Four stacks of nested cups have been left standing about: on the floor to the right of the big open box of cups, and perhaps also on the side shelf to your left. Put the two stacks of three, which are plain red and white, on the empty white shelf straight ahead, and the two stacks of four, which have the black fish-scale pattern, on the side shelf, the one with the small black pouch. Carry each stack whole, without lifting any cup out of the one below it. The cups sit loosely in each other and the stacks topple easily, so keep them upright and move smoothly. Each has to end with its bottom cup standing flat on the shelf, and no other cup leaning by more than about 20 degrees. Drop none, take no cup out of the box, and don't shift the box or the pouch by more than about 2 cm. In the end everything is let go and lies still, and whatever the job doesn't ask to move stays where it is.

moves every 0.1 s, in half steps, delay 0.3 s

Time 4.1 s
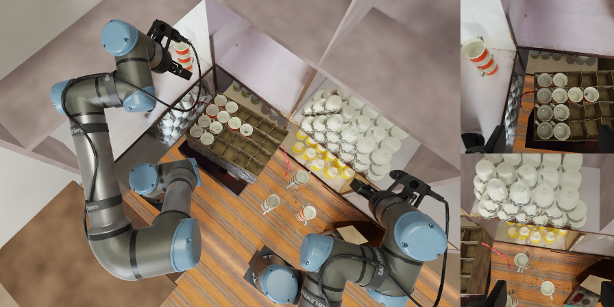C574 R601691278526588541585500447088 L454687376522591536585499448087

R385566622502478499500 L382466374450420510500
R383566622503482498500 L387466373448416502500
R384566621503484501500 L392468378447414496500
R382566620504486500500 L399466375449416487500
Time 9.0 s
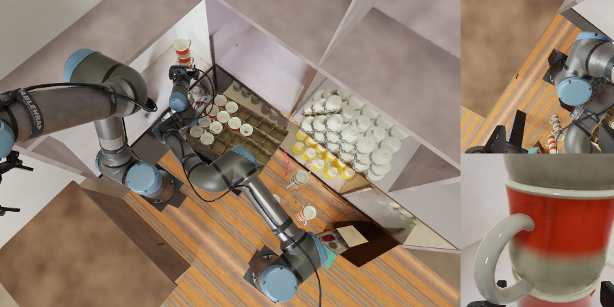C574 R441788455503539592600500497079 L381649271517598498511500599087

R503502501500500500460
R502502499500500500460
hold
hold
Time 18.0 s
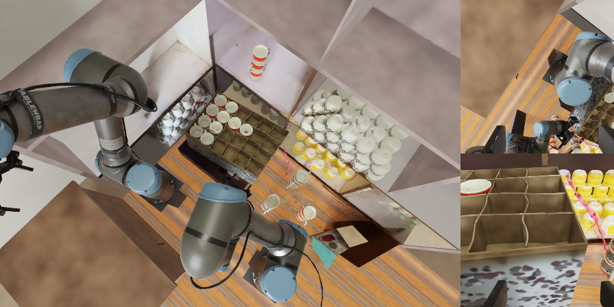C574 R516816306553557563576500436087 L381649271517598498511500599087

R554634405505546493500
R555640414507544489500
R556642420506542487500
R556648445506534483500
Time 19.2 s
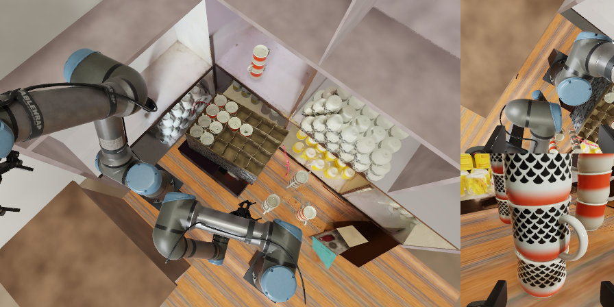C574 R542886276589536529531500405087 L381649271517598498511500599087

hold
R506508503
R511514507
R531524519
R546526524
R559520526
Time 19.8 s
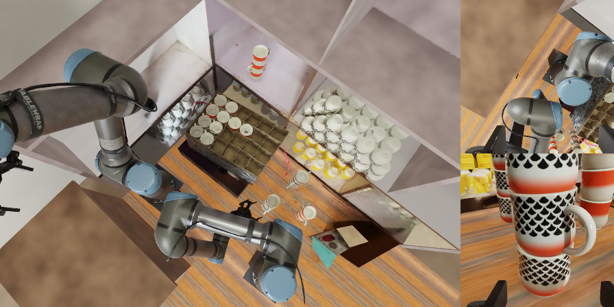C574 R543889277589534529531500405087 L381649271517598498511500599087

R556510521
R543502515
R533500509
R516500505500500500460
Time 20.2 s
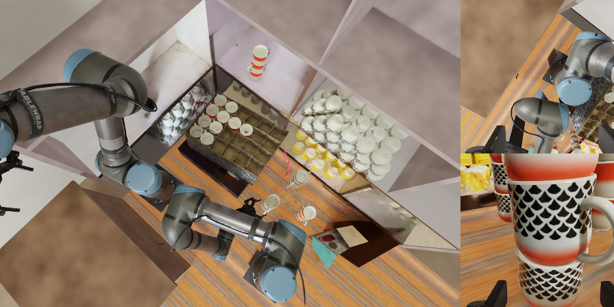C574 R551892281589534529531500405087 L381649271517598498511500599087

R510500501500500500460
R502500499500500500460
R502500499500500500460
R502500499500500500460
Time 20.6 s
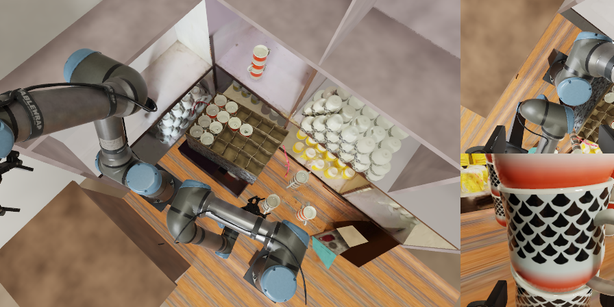C574 R556893283589534529531500405087 L381649271517598498511500599087

R502500499500500500460
R502490499500500500460
R502482499
R498456501
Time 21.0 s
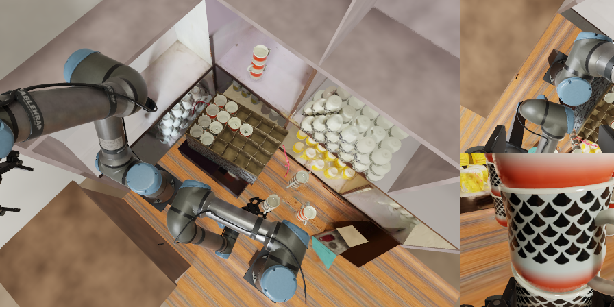C574 R556893283589534530532500405068 L381649271517598498511500599087

R495438503
R494424506500498500490
R496424505500496500490
R494442506
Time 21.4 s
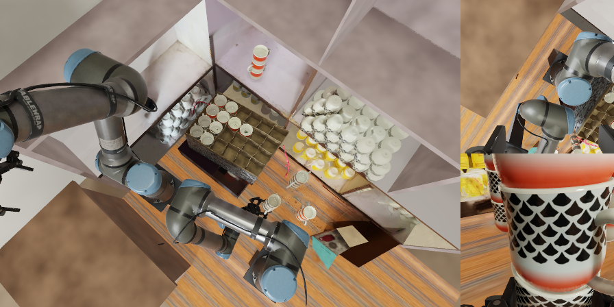C574 R557888283589534529531500405068 L381649271517598498511500599087

R495460503
R495484503
R498492501
hold
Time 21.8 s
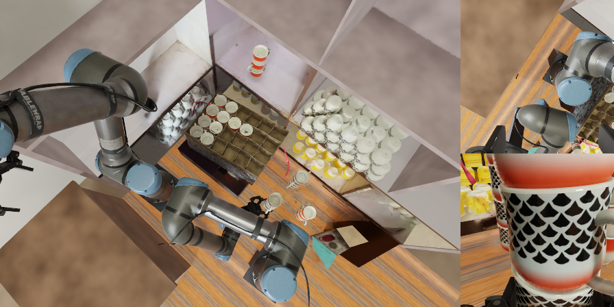C574 R556876283589534531533499406068 L381649271517598498511500599087

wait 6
R498488501500498500490
R498478501
R498448504500494500490
R496430505501494502490
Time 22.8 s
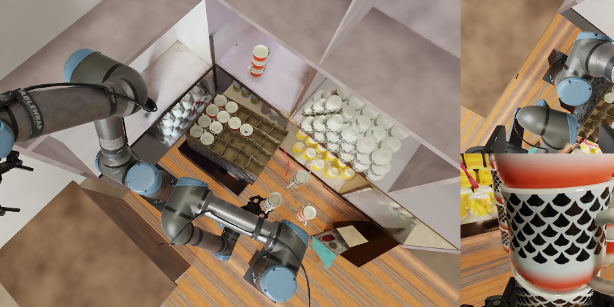C574 R556874283589534531533500406068 L381649271517598498511500599087

R495392507501488502490
R491372508501486502490
R491350512500482500490
R488348516500480500490
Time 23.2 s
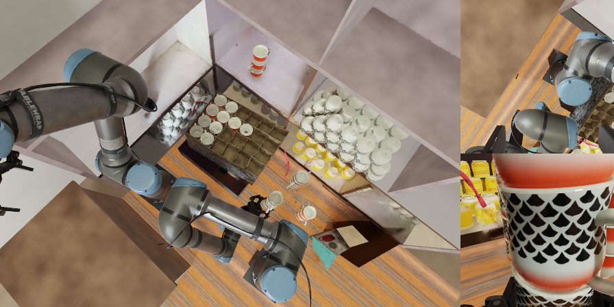C574 R556867284588534534536499407068 L381649271517598498511500599087

R491346526500474500490
R489348534500472500490
R484354553500468500490
R479358565500468500490
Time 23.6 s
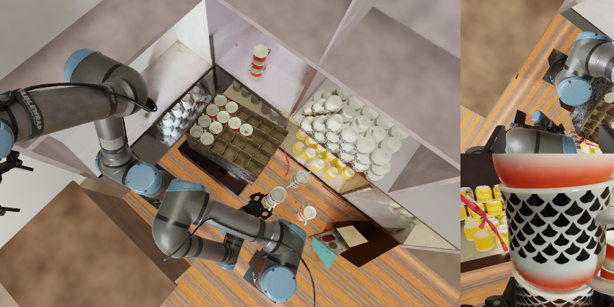C574 R554842286584534542545500411068 L381649271517598498511500599087

R471374583500468500490
R464388594500472500490
R449412609500478500490
R443426615500482500490
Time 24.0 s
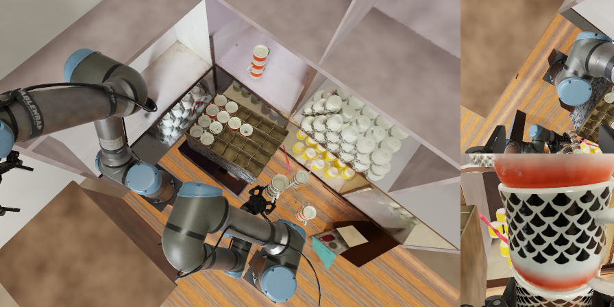C574 R551812296573534559563500423068 L381649271517598498511500599087

R430444625501488502490
R428450628501490502490
R422458634501490502490
R424462633500490500490
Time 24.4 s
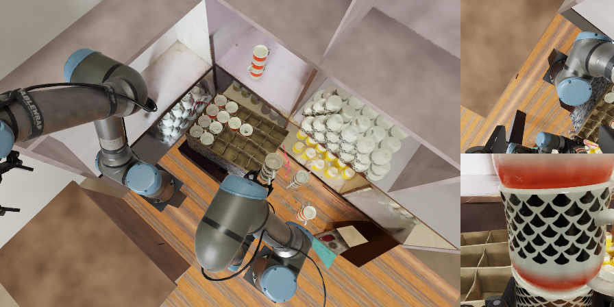C574 R542796315564534569574499432068 L381649271517598498511500599087

R421468632499488498490
R421468632500488500490
R421472632500484500490
R422474634500484500490
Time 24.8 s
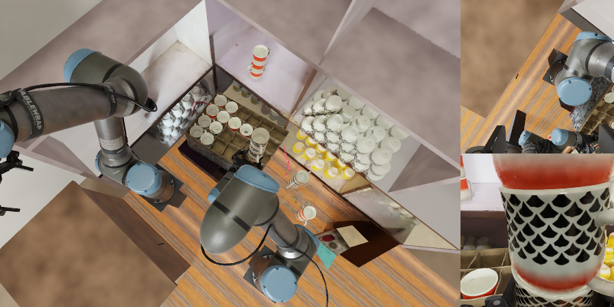C574 R528788339559535573578500437068 L381649271517598498511500599087

R420478635500480500490
R421478637500478500490
R420480635500476500490
R418482636500476500490
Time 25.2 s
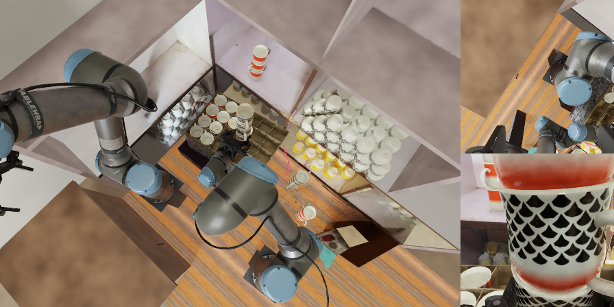C574 R513783363551535579584500445068 L381649271517598498511500599087

R416486635500474500490
R416490635500472500490
R415494633500472500490
R412498633501474502490
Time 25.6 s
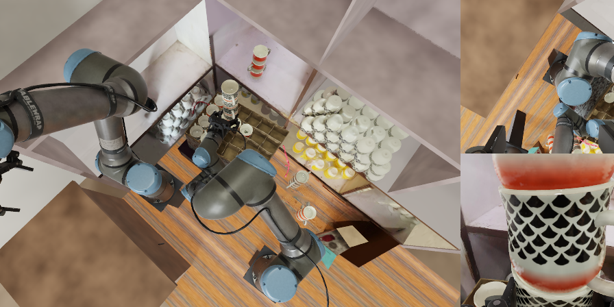C574 R498779387539535585591500459068 L381649271517598498511500599087

R411502631500474500490
R410506629500472500490
R406508627500472500490
R405508628500472500490
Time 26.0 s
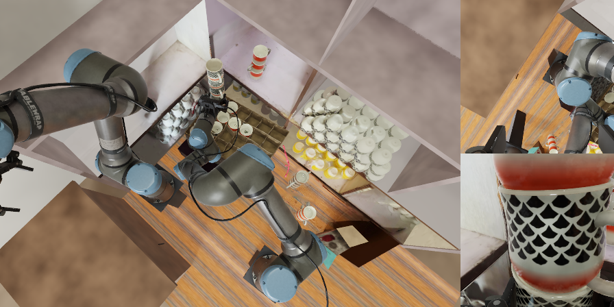C574 R484778408525535590596500473068 L381649271517598498511500599087

R405510625500474500490
R411514622500474500490
R426522604500480500490
R442528588500484500490
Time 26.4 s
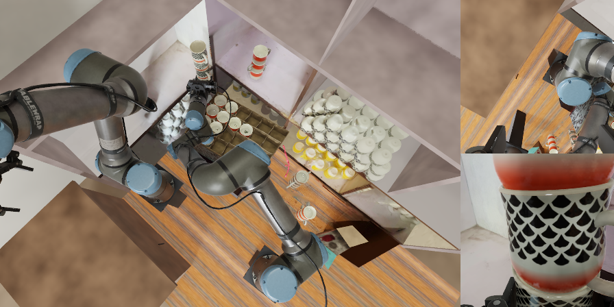C574 R464778434507535593600500492068 L381649271517598498511500599087

R468536557500492500490
R483540539
R495536516
R499528510
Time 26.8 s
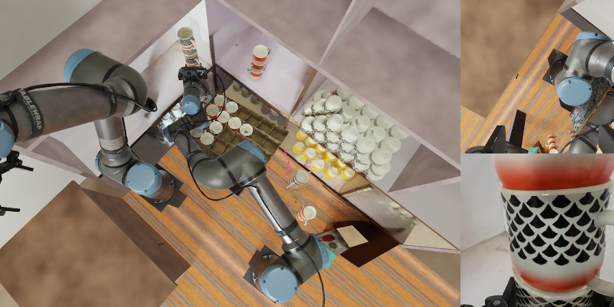C574 R452781451497535594600500504068 L381649271517598498511500599087

R503516501
R503508501
R503506501
R503504501
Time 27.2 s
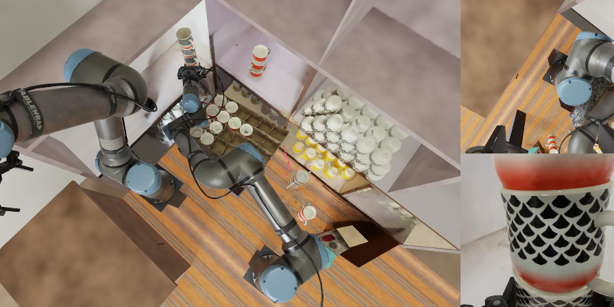C574 R449787455495535594600500505068 L381649271517598498511500599087

R503504501
R503504501
R503504501
R503504501
R503504501
R503504501
R500504500
R500504500
R500504500
R500504500500498500520
R499504498500498500520
R499504498500498500520
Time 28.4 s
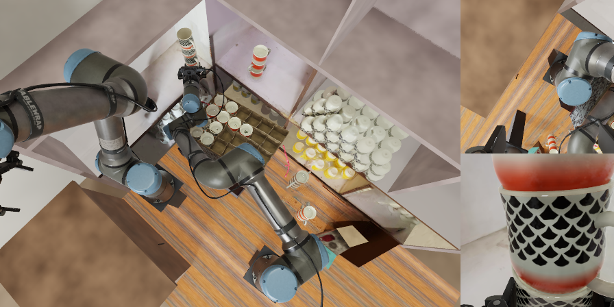C574 R449787456495534594600500505068 L381649271517598498511500599087

R499502498500500500515
hold
hold
hold
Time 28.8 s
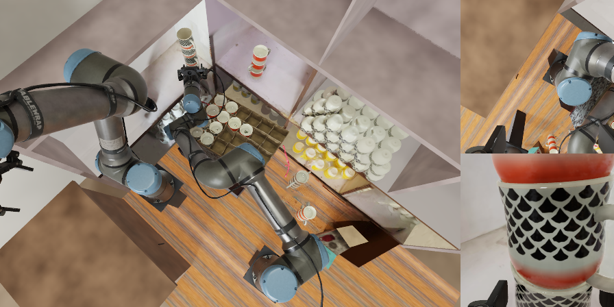C574 R450788456494535594600500506087 L381649271517598498511500599087

R498498485
R502498471
R504496442
R503488429
R505484412
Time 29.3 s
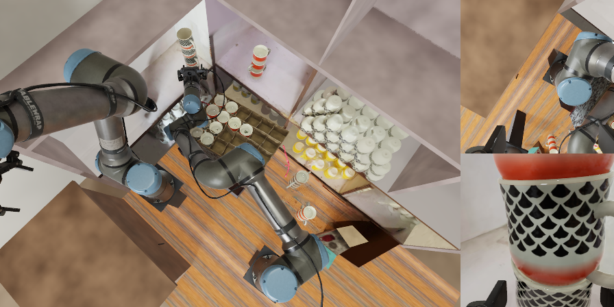C574 R450789454494535594600500506087 L381649271517598498511500599087

R508478408
R533474387496504500500
R551474370493508499500
R583482363488514500500
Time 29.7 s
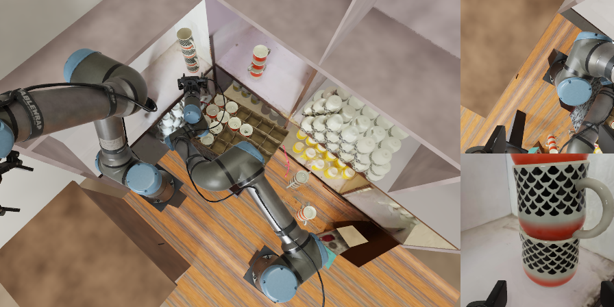C574 R450789443494535594600500506087 L381649271517598498511500599087

R597492367487516501500
R612502370485520502500
R612502370485522502500
R612504372488524502500
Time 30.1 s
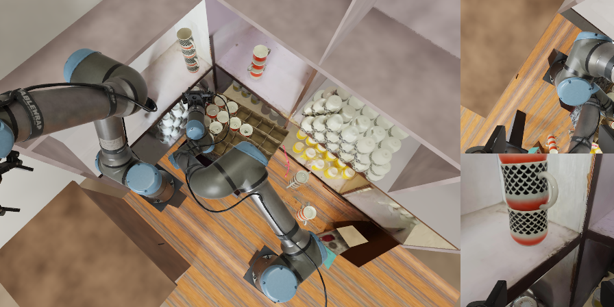C574 R461786418500540592600499501087 L381649271517598498511500599087

R612506372488526502500
R612510372489526501500
R613512371489528501500
R614514373492530502500
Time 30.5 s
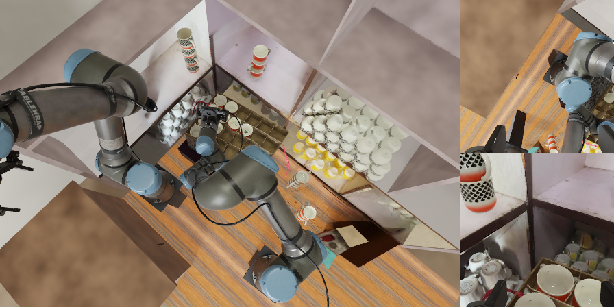C574 R482788395512549587599500487087 L381649271517598498511500599087

R617516374493530504500
R618516376493530504500
R618516376493530504500
R615516375495532503500
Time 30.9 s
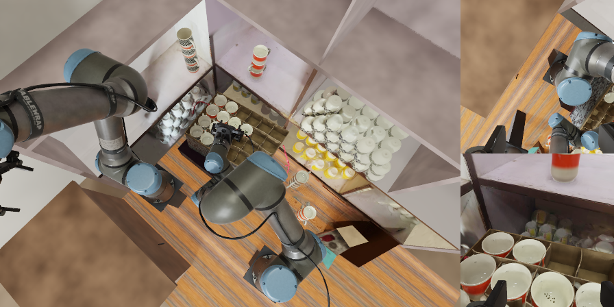C574 R502791371526554580595499469087 L381649271517598498511500599087

R615518375497532502500
R615520375498532501500
R615522375498532501500
R613528374500534500500
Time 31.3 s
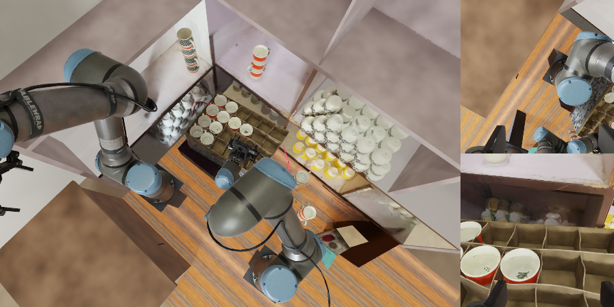C574 R523795349540558571587500452087 L381649271517598498511500599087

R613532374500534500500
R608544374502536499500
R606556375503538498500
R591580381506544494500
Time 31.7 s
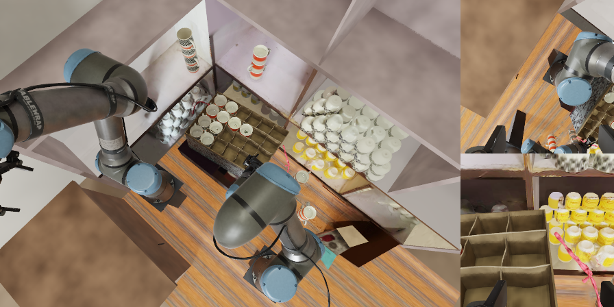C574 R544799326553559561576499435087 L381649271517598498511500599087

R583596386507546492500
R565618396506546487500
R556630404506544485500
R542642416506540483500
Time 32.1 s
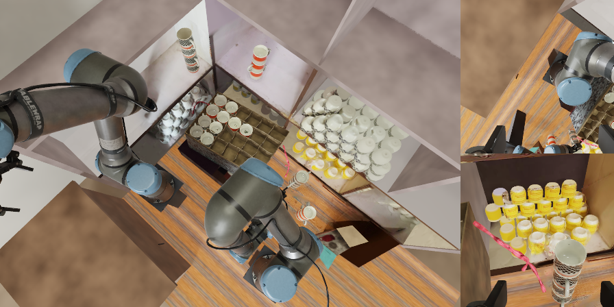C574 R560808306566557549560500420087 L381649271517598498511500599087

R536646422507536480500
R529652429508528477500
R525654431508524477500
R523654432506520478500
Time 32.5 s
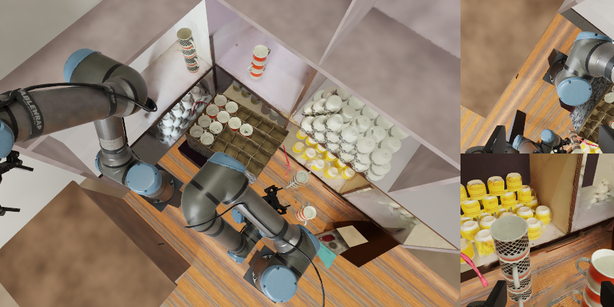C574 R572834287583547529533499406087 L381649271517598498511500599087

R522654433504518479500
R519638441503514480500
R519622448502512483500
R514582464500508488500
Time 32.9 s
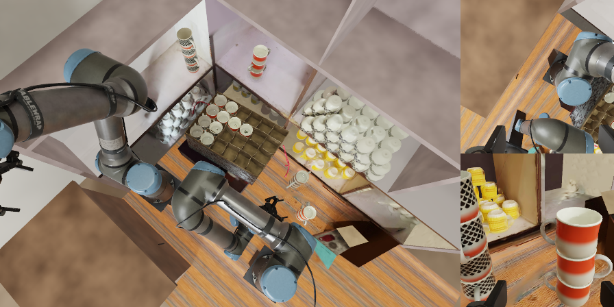C574 R576859276592536518519500402087 L381649271517598498511500599087

R509556474501506493500
R503522489
R502510495
hold
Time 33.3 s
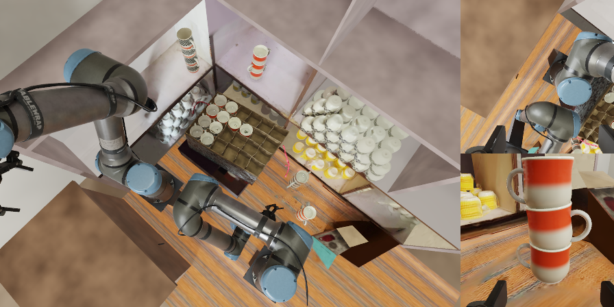C574 R579882266596525511511500401087 L381649271517598498511500599087

hold
R507504501
R514508501
R534518504
R548524507
R567528508500498500500
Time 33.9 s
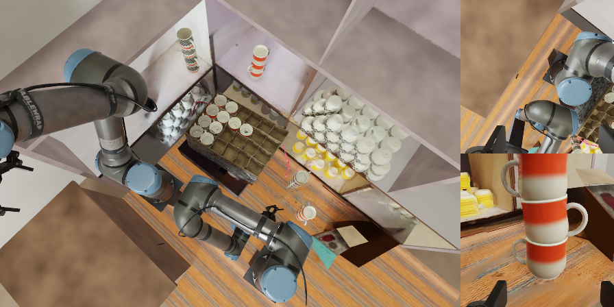C574 R580885265597524510510500401087 L381649271517598498511500599087

R574528509
R581520509
R582516511
R569506509
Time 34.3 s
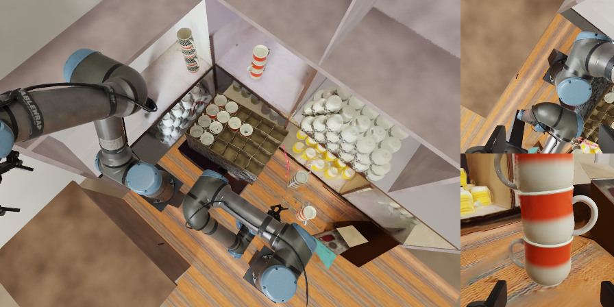C574 R589889266596524511511500401087 L381649271517598498511500599087

R559504506
R537500504
R527500503
R511500503500498500460
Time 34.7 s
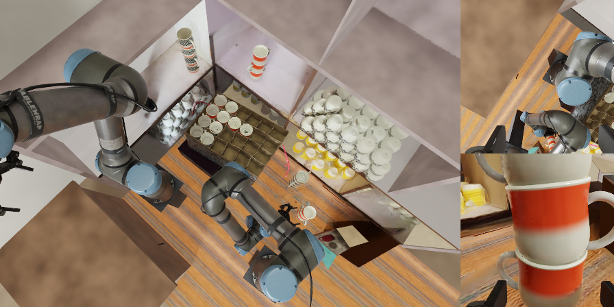C574 R603892268596524511511500401087 L381649271517598498511500599087

R507500501500498500460
R502500499500498500460
R500500500500500500460
R500500500500500500460
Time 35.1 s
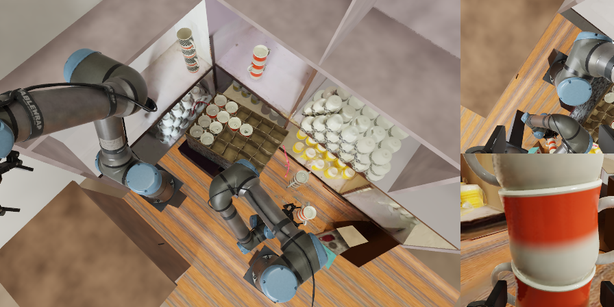C574 R607892268596524512512500401079 L381649271517598498511500599087

R500500500500500500460
R500500500500500500460
hold
R500490500
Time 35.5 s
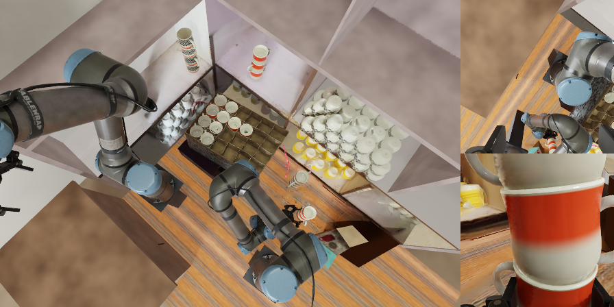C574 R607892268596524512512500401067 L381649271517598498511500599087

R500482500
R497456502
R494440506
R489426509
R485428513500502500490
R486444512
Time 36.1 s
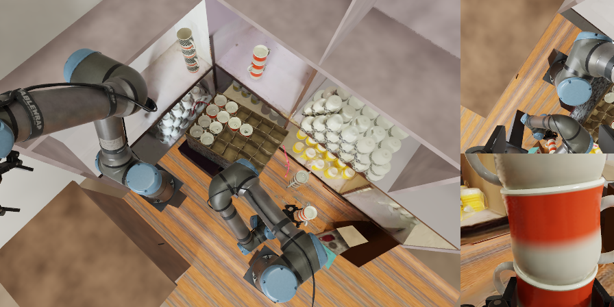C574 R607887268596524512512500401067 L381649271517598498511500599087

R490462510
R497484502
R498492501
hold
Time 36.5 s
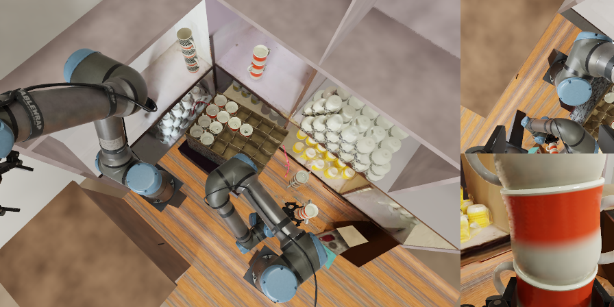C574 R605876270596524511511500401067 L381649271517598498511500599087

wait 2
R497488502
R494478506
R484452512
R478434517
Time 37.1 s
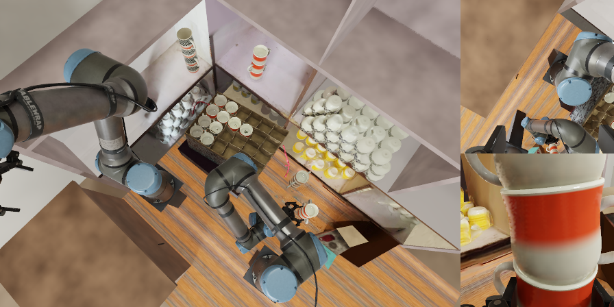C574 R605874270596524511511500401067 L381649271517598498511500599087

R466400526500498500490
R462382531500496500490
R454364540500490500490
R453362547501488502490
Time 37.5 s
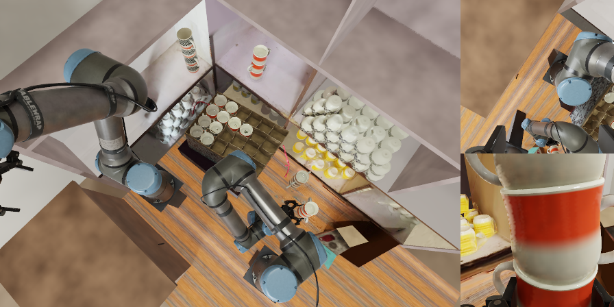C574 R602865273597524511511500401067 L381649271517598498511500599087

R452364562501482502490
R452368573500478500490
R452378589500474500490
R452384598500476500490
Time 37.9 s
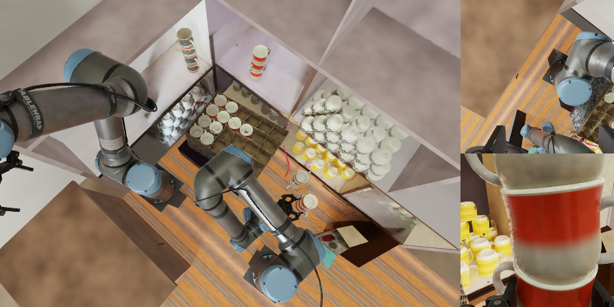C574 R595845278596524515516500401067 L381649271517598498511500599087

R455398611500478500490
R454406618500480500490
R453420628500482500490
R450424632501484502490
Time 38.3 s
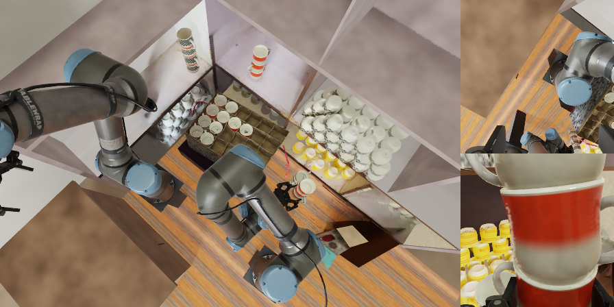C574 R586820296592524531532500405067 L381649271517598498511500599087

R446434636500486500490
R443438636500486500490
R441448639500486500490
R443452638500486500490
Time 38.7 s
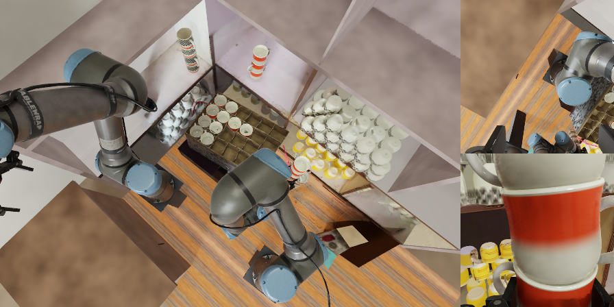C574 R577805318588524541542500409067 L381649271517598498511500599087

R444458640500488500490
R445462639500488500490
R448466640502490499490
R451468640502488499490
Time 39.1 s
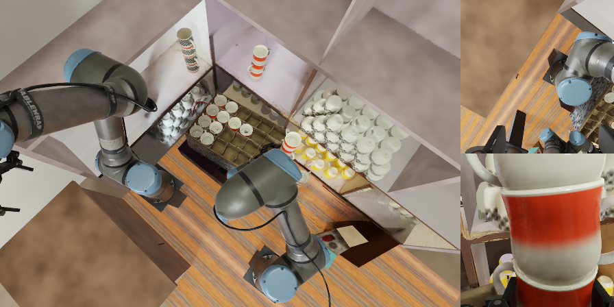C574 R567796343584525548550500413067 L381649271517598498511500599087

R460468644500490500490
R467468649498488501490
R489468651500490500490
R505470651500492500490
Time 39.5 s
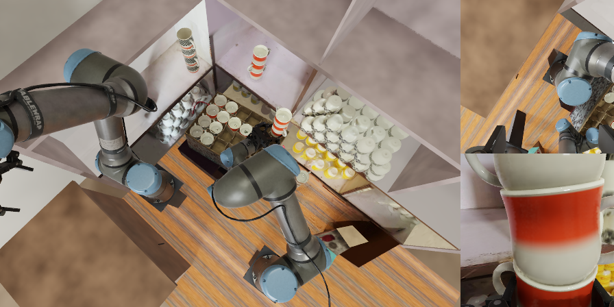C574 R558790365581524553555500416067 L381649271517598498511500599087

R532472641500494500490
R544476631
R551490602
R545502583
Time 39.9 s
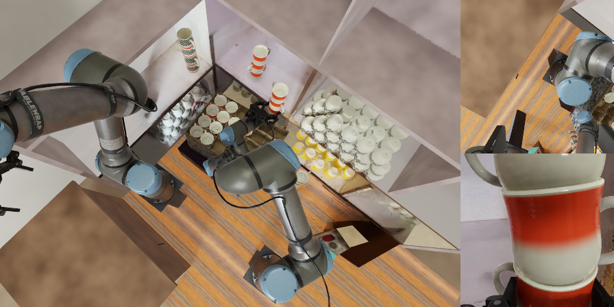C574 R555784392577524558560500420067 L381649271517598498511500599087

R533522550
R523532533500498500490
R511534512
R504526507
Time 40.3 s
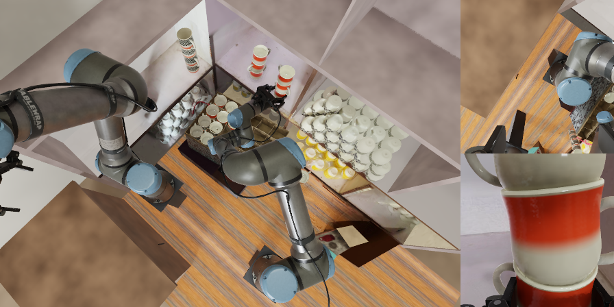C574 R563781412576525560561500421067 L381649271517598498511500599087

R501512502
R501506502
hold
hold
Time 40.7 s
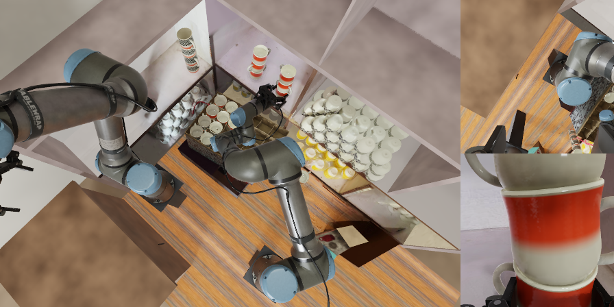C574 R566786417576525560562500422067 L381649271517598498511500599087

R500502500500500500521
R500502500500500500521
R500502500500500500521
R500502500500500500515
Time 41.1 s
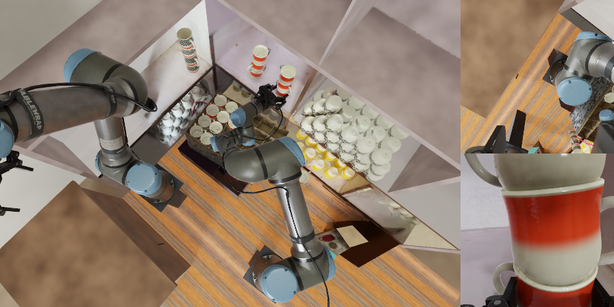C574 R566786417576525560562500422067 L381649271517598498511500599087

hold
hold
hold
R488500491
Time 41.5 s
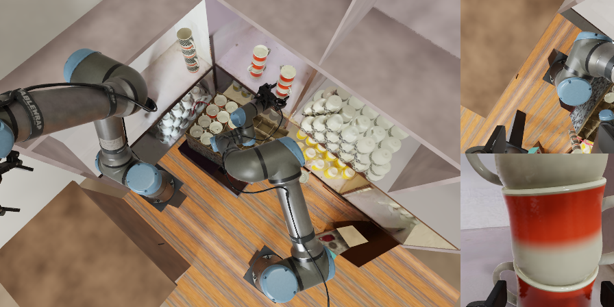C574 R566786417576525560562500422088 L381649271517598498511500599087

R476500482
R452500463
R437494453
R420486433
R413478420
R437482409498498504500
